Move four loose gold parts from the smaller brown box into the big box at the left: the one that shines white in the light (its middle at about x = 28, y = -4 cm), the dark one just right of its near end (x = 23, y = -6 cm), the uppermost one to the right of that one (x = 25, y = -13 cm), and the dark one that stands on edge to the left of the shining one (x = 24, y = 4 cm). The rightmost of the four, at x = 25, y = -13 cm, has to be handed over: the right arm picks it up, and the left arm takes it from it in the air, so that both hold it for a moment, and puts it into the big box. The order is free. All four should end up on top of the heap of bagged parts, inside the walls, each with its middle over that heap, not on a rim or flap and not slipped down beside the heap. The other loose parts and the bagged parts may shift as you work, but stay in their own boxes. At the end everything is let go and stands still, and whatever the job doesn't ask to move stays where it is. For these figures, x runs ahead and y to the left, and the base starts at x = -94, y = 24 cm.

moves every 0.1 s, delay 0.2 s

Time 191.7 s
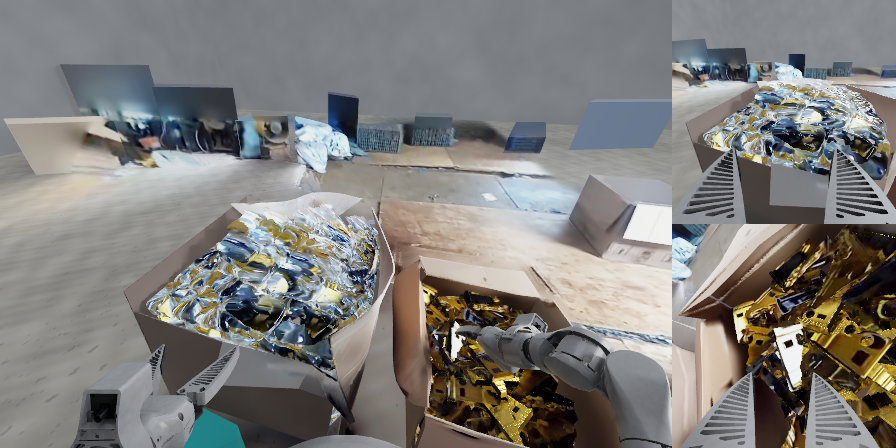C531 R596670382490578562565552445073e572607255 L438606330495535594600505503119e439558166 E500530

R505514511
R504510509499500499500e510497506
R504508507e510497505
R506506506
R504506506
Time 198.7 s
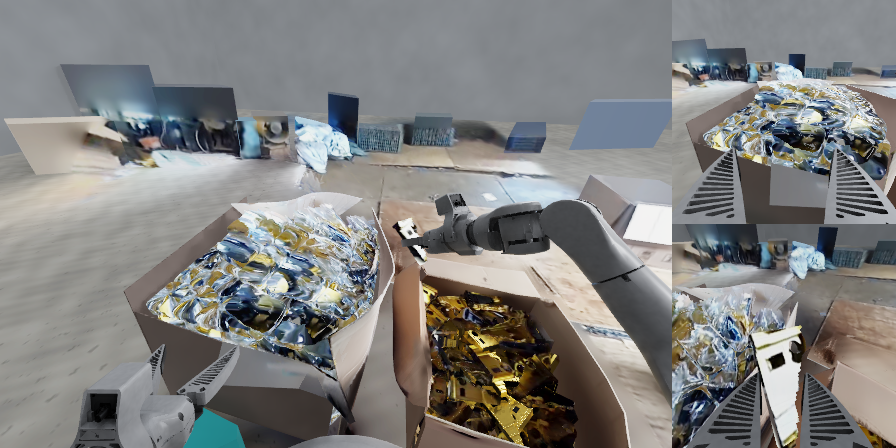C531 R551604416475560576596504529055e600584285 L438606330495535594600505503119e439558166 E500530

R483480514503494495490
R480485512502494495490
R471490511501492493490e497476523
R466487512501491492490e495472526
R480480514502495495490
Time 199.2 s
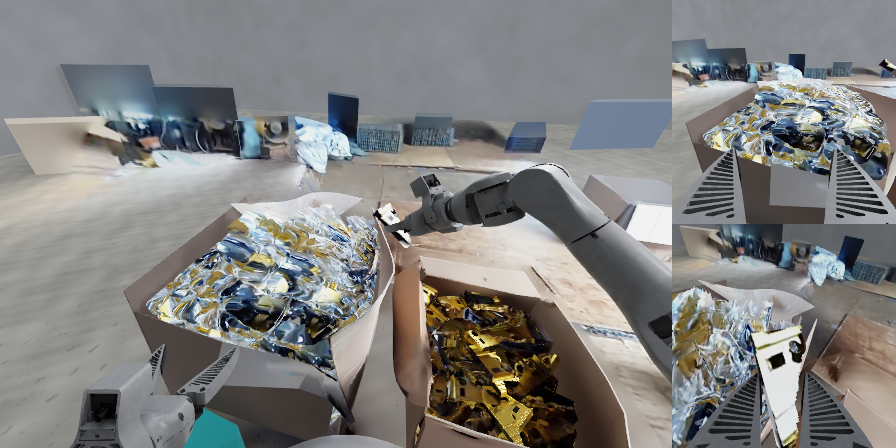C531 R538598422470562573590493543055e599575296 L438606330495535594600505503119e439558166 E500530

R478485510502495495490
R470498505500492493490
R464498504500491492490e487478520
R476493506501494494490e493480515
R476491506502495494490
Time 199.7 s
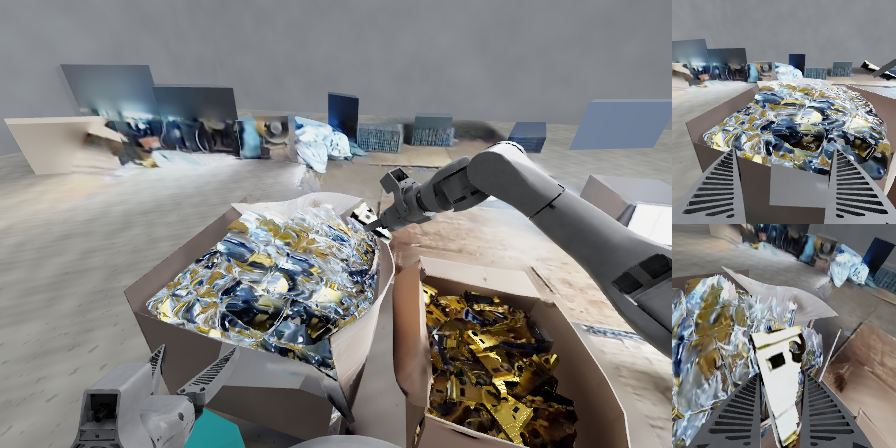C531 R523599424468566568582483555055e594566306 L438606330495535594600505503119e439558166 E500530

R471502501500493492490
R465507497499491491490
R479499501500495494490
R479501499500495494490e489480512
R475511495498493490490e485477513
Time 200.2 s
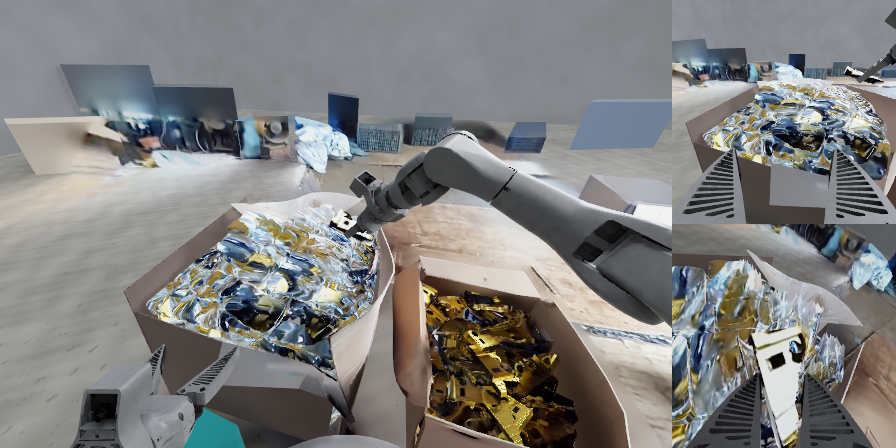C531 R509602423469571563572474564055e586558313 L438606330495535594600505503119e439558166 E500530

R471503498499492491490
R471505496499492490490
R473512492498492489490
R474510492497493490490
R479508494499496494490e479484507
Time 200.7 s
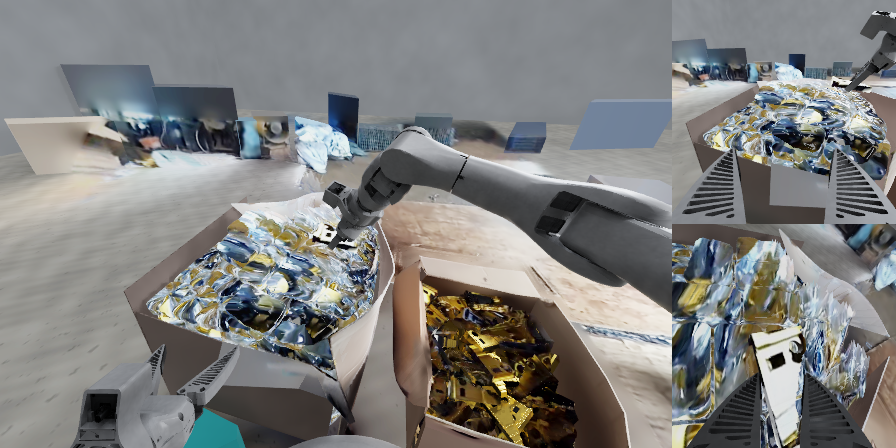C531 R496610418474579556558466574055e576551319 L438606330495535594600505503119e439558166 E500530

R483506495500498497490e488490503
R486502498
R488503498501499499490
R491506496
R494507496
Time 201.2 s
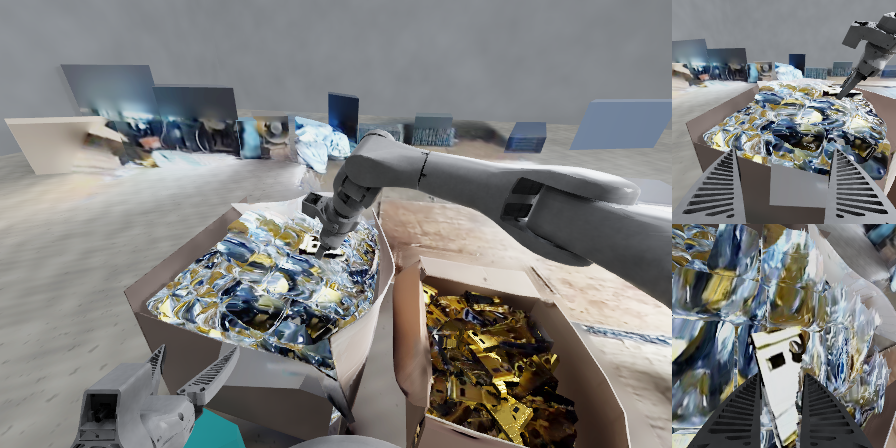C531 R487616414478582552550464578055e567546321 L438606330495535594600505503119e439558166 E500530

R496507496e499492502
R496505497499499499490e499489503
R495494505
R495497503
R496501501
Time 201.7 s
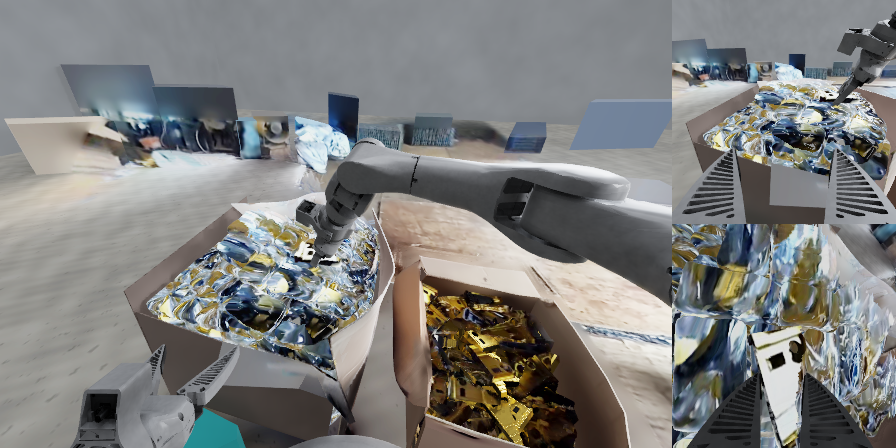C531 R484620411479583551549464579055e565545321 L438606330495535594600505503119e439558166 E500530

R497501501
R498501501e500492502
Re501491502
R500495504
R500497503
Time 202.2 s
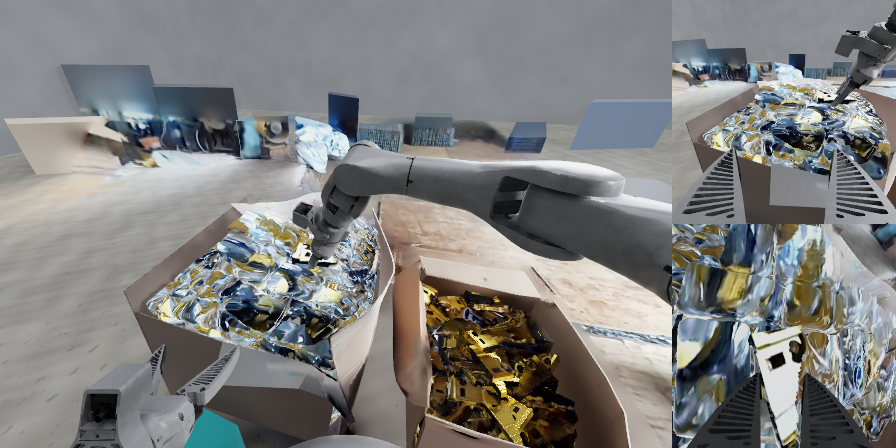C531 R483621411479583551549464580055e565544321 L438606330495535594600505503119e439558166 E500530

R500498502
R500498502
R500498502
hold
hold
hold
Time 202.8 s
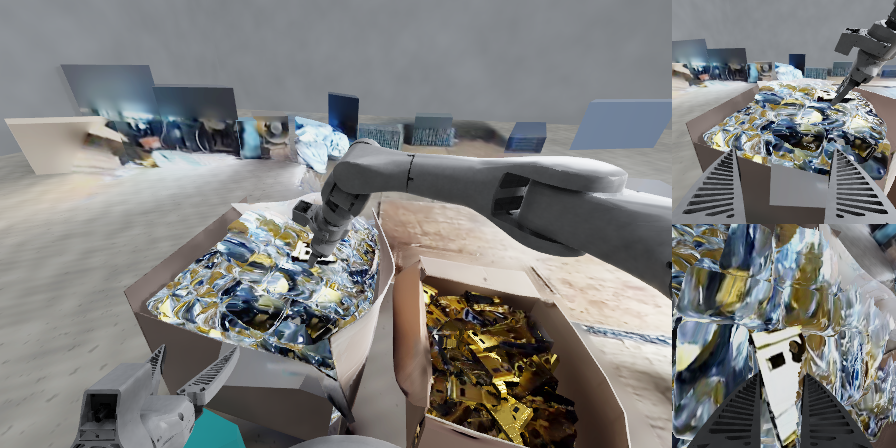C531 R483620411478583551549464579055e565543322 L438606330495535594600505503119e439558166 E500530

hold
R501497498500500500515
R502495496500500500515
R512479496500500500514
R523465497
R535464507499502507500e544478497
